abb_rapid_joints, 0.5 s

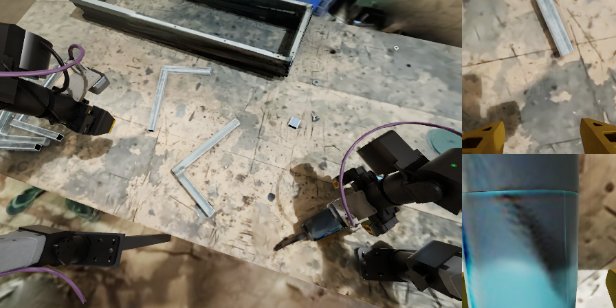R joints 33 73 38 -56 -8 -86, 136 -287 42, -8 11 -99, 88 48 -2, 93. L joints -9 81 66 -56 5 16, 303 340 145, 30 -14 -94, -42 -91 0, 51. Camera 64 2 577, 34 3 -94, 4 -100 -2
T_ROB_R: MoveAbsJ [32.5,73.1,38.2,-55.7,-8.1,-86.0], vmax, fine, tool0;
T_ROB_R: g_MoveTo 92.8;
T_ROB_L: MoveAbsJ [-8.6,81.3,65.5,-55.6,5.4,15.7], vmax, fine, tool0;
T_ROB_L: g_MoveTo 51.4;

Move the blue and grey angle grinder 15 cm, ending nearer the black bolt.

T_ROB_R: MoveAbsJ [32.8,72.9,38.3,-55.6,-9.5,-87.6], vmax, fine, tool0;
T_ROB_R: g_MoveTo 93.0;
T_ROB_L: g_MoveTo 51.9;
